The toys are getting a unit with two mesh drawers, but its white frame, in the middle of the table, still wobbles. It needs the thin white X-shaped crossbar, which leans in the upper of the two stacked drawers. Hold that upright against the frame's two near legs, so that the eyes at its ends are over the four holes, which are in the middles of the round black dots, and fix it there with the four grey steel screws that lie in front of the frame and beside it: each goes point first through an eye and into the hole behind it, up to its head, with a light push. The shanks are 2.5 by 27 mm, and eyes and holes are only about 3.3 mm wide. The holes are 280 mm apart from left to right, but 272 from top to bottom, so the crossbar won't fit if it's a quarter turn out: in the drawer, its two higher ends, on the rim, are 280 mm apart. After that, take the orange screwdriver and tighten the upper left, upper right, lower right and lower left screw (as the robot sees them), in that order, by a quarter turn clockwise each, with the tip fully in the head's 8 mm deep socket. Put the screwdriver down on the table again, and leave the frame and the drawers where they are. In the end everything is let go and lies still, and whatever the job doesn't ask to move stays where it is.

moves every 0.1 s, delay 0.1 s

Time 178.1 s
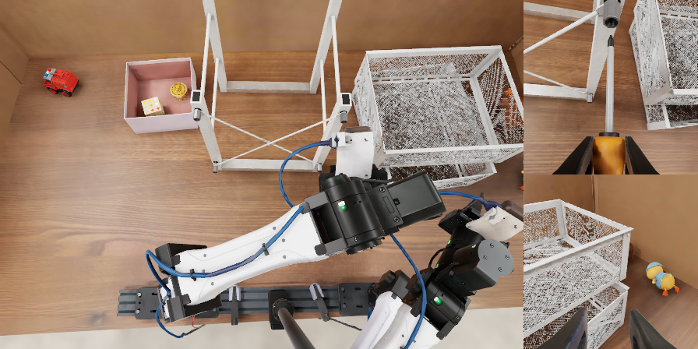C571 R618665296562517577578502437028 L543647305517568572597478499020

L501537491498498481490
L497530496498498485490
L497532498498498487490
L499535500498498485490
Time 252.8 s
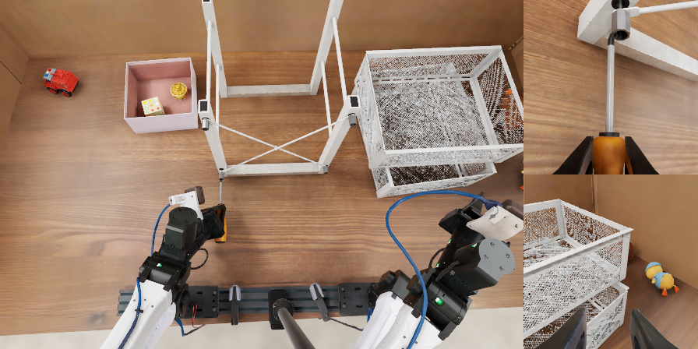C571 R618665296562518576577502437029 L477714303538560571582444504020

L501496502
L501496502
L501496502
L501496502
L501496502
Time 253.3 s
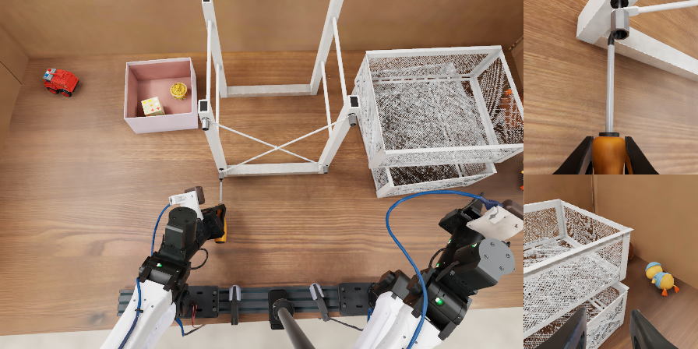C571 R618665296562518576577502437029 L477714303538560570582444504020

L501496502
L500497502
L500497502
L500497502
L500497502
L500497502
L500497502
L500497502
L500498501
L500498501
hold
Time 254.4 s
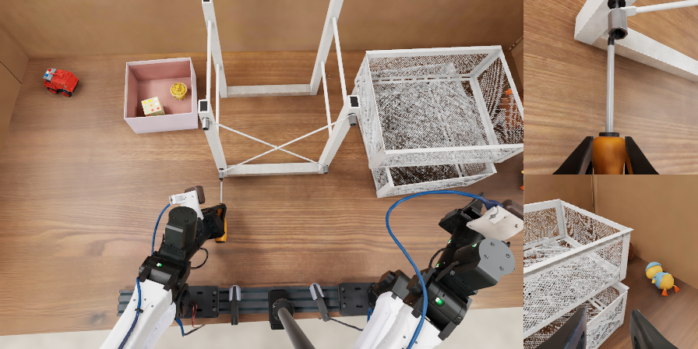C571 R618665296562518576577502437029 L478714303538560570582443503020

hold
L499501499500500504490
L500502497500500508490
L499501495500500512490
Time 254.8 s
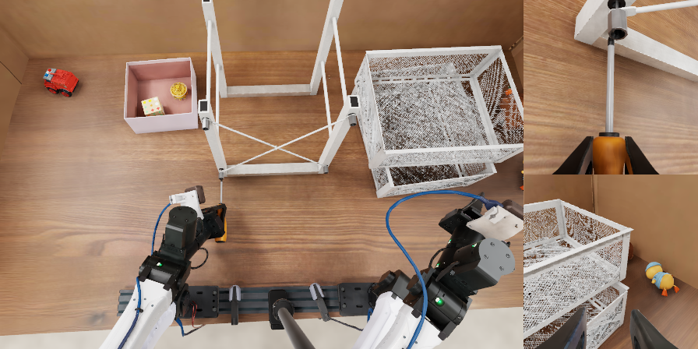C571 R618665296562518576577502437029 L478714303538560570583444503020

L498501494500499514490
L495500495500498513490
L492505494499496512490
L491510494497496509490
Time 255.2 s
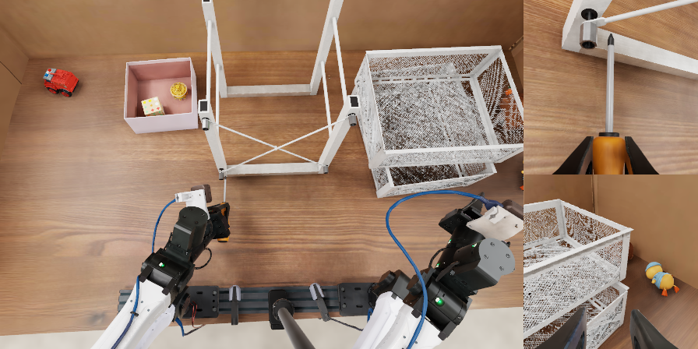C571 R618665296562518576577502437029 L480709303534561572588452499020

L491511495497496506490
L492512495496497505490
L493514493495498504490
L494515492495498504490
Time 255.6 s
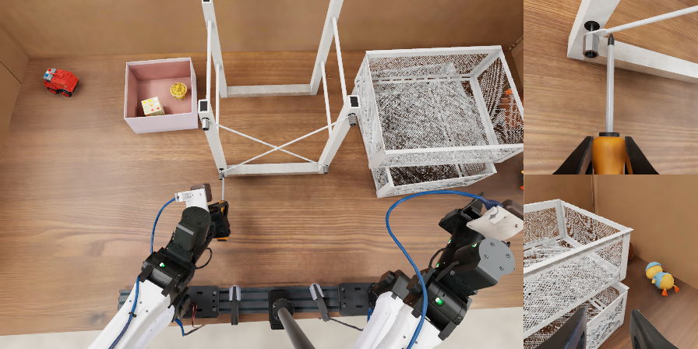C571 R618665296562518576577502437029 L479708304531561573589455500020

L494516492495499503490
L495516492495499503490
L495516492495499503490
L495515493495499503490
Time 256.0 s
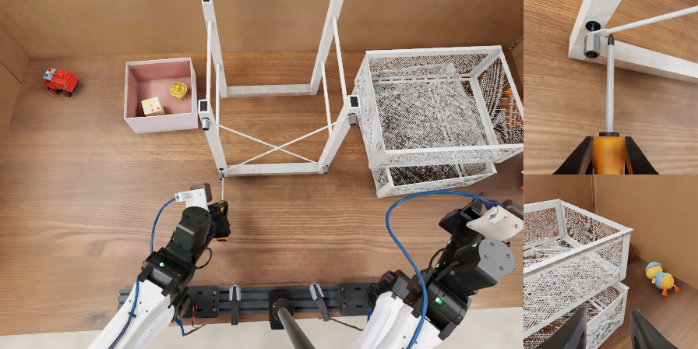C571 R618665296562518576577502437029 L479708304530561573590456500020

L496514494496499502490
L497512494497499502490
L497510495497499501490
L498508496
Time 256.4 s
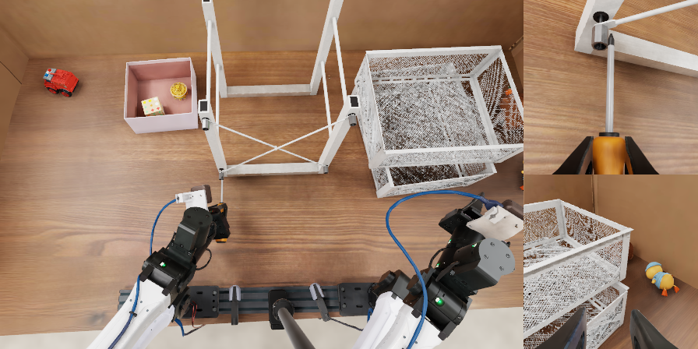C571 R618665296562518576577502437029 L478710303528564572591458502020

L499504498
L499503499
L499502499
L499502499
